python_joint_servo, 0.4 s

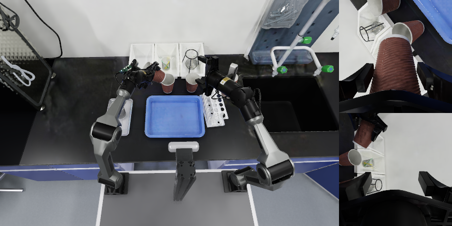R joints 19 77 -83 30 32 77, 377 -102 424, 78 54 -31, 40 -5 91, 85. L joints -18 110 -100 -12 40 -55, 503 106 242, 63 -35 -69, -42 59 -68, 75. Camera -144 33 1047, 46 -1 -89, -2 -100 0
right.servo_j([0.335, 1.351, -1.444, 0.517, 0.562, 1.337])
right.gripper.move(0.085)
left.servo_j([-0.313, 1.914, -1.747, -0.211, 0.707, -0.956])
left.gripper.move(0.075)

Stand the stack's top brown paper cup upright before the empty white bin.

right.servo_j([0.333, 1.366, -1.444, 0.529, 0.569, 1.325])
right.gripper.move(0.086)
left.servo_j([-0.336, 2.002, -1.720, 0.188, 0.672, -1.014])
left.gripper.move(0.074)
